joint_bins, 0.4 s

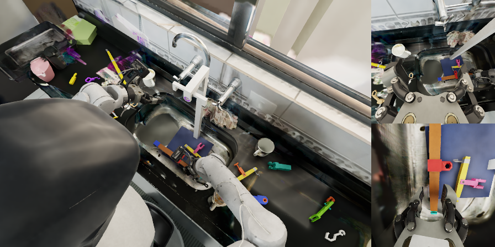R joints -3 -64 -30 -84 -25 -20 25, 377 -8 -87, -1 48 -88, 100 2 0, 46. L joints 70 -54 -87 -135 57 23 -80, 459 249 229, 81 -10 -58, -13 -99 0, 121. Camera 149 -174 931, 35 28 -89, 62 -78 0

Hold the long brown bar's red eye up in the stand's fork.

124 124 128 135 127 128 126 95 128 128 128 128 128 128 128 255
